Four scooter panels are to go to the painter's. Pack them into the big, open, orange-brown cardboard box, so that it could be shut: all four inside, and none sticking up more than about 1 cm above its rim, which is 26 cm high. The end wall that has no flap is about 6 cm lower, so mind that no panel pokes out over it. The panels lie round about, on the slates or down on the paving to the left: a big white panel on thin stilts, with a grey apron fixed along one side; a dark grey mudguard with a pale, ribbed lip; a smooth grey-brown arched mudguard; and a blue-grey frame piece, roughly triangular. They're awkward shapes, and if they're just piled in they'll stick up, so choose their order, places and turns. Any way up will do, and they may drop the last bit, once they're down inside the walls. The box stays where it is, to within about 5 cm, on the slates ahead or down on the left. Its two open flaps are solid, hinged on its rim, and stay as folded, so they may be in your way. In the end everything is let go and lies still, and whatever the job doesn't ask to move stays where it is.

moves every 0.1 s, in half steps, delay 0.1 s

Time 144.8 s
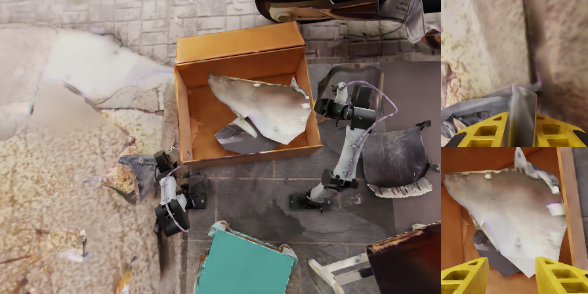C579 R576776343450574545583556500036 L399858301469584544578549461014

L500414496
L496382502
L491360507501500506490
L491394505501500508490
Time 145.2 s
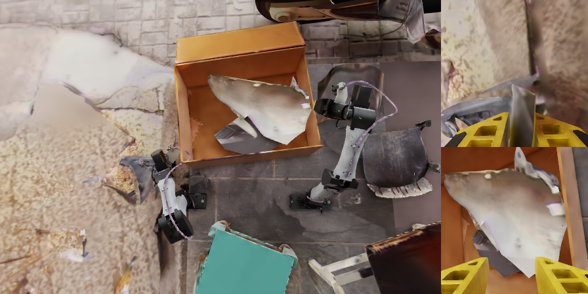C579 R576776343450574545583556500036 L400844301473586543581545462014

L492438499499500508490
L495480493497502506490
L492484499499502508490
L487478511505502511490
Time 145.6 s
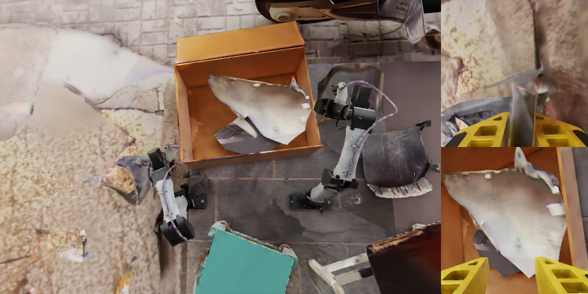C579 R576776343450574545583556500036 L401839299474588540582542461014

L484474514507502513490
L484474516507502513490
L486474516507502511490
L488478515507502509490
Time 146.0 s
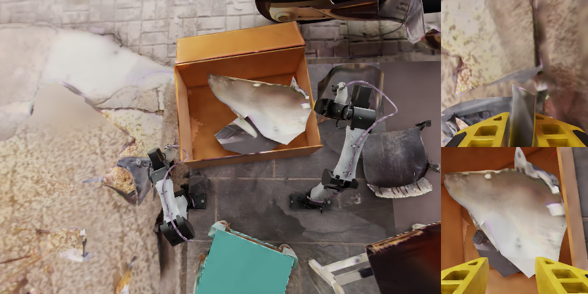C579 R576776343450574545583556500036 L400838299472587540581544462014

L491486511505502507490
L495492507504502504490
L498496504
hold
